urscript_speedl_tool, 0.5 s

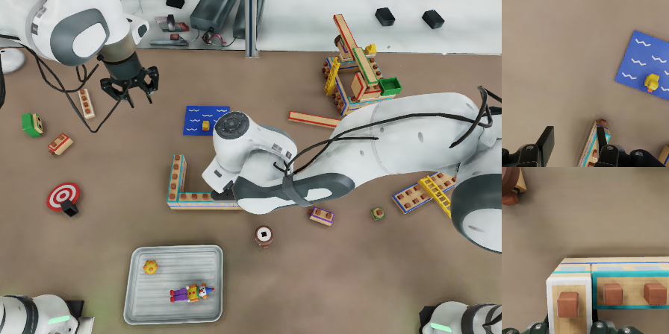R -31 855 361, 0 100 2, -100 0 -1, 32. L -293 659 536, 0 100 0, 94 0 34, 44. Camera 904, 0 89 45, 100 -1 0

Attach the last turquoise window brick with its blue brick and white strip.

speedl(in_tool([-0.005, 0.008, -0.035, -0.01, -0.02, -0.01]), a=5) # right
rq_move(128) # right
speedl(in_tool([0.000, 0.000, 0.000, 0.00, 0.00, 0.00]), a=5) # left
rq_move(127) # left
